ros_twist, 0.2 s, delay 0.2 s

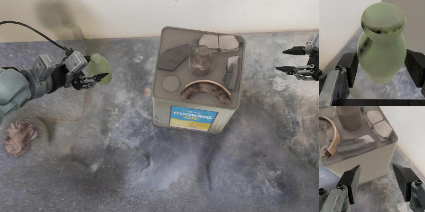R 533 -213 439, 22 66 -72, 95 -32 0, 47. L 501 266 311, 51 -56 -65, -73 -68 0, 55. Camera 102 45 1437, 26 3 -96, 13 -99 0

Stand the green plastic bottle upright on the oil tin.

right_twist: {linear: {x: -0.003, y: -0.002, z: -0.003}, angular: {x: 0.00, y: 0.00, z: -0.02}}
right_gripper: {position: 0.047}
left_twist: {linear: {x: 0.060, y: -0.077, z: 0.104}, angular: {x: -0.02, y: 0.01, z: -0.07}}
left_gripper: {position: 0.014}
